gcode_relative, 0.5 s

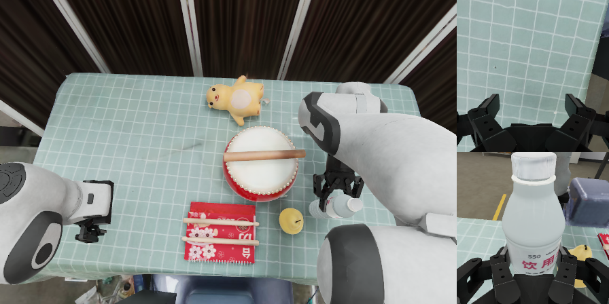R 403 -293 132, -84 -3 -54, -9 99 8, 55. L 314 331 150, 0 0 -100, -98 -19 0, 85. Camera 262 -3 827, 36 3 -93, 11 -99 1

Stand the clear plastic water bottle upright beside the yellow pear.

T1 G91 G1 X-9.3 Y2.2 Z-14.6 A-2.0 B1.7 C-1.8 S15.0
T2 G91 G1 X0.0 Y0.0 Z0.0 A0.0 B0.0 C0.0 S84.9
